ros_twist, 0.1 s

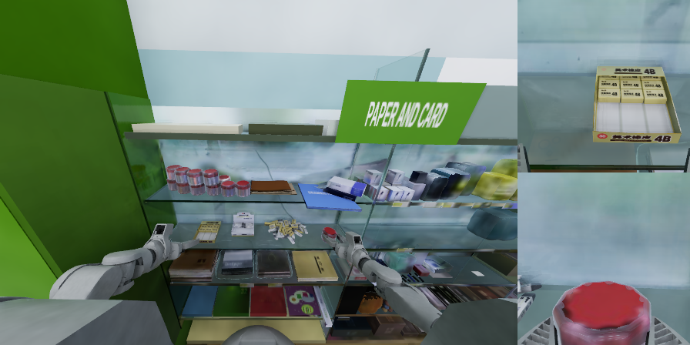R 412 -402 52, 95 8 -31, 8 -100 0, 69. L 298 363 124, 82 0 -57, 0 -100 0, 119. Base. Camera -231 25 675, 94 -1 -35, -1 -100 2

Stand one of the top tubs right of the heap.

right_twist: {linear: {x: 0.006, y: 0.005, z: -0.024}, angular: {x: 0.00, y: 0.00, z: 0.00}}
right_gripper: {position: 0.066}
left_twist: {linear: {x: 0.000, y: 0.000, z: 0.000}, angular: {x: 0.00, y: 0.00, z: 0.00}}
left_gripper: {position: 0.119}
cmd_vel: {linear: {x: 0.000, y: 0.000}, angular: {z: 0.00}}
